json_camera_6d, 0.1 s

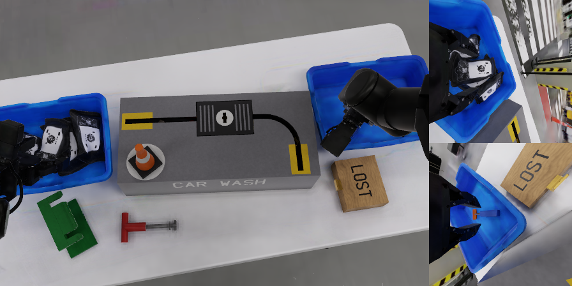R 375 -81 1151, 27 0 96, -77 -59 22, 48. L -404 8 1134, 21 -35 91, 95 29 -11, 90. Camera 1118, 0 -36 -93
{"right": {"position": [0.375, -0.081, 1.151], "rotation": [-0.571, 0.806, 0.159, -0.774, -0.592, 0.223], "gripper": 0.048}, "left": {"position": [-0.404, 0.008, 1.134], "rotation": [0.229, -0.889, -0.396, 0.950, 0.294, -0.110], "gripper": 0.090}}

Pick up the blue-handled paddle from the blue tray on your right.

{"right": {"position": [0.374, -0.079, 1.152], "rotation": [-0.569, 0.807, 0.158, -0.775, -0.591, 0.223], "gripper": 0.048}, "left": {"position": [-0.404, 0.008, 1.134], "rotation": [0.229, -0.889, -0.396, 0.950, 0.293, -0.109], "gripper": 0.090}}
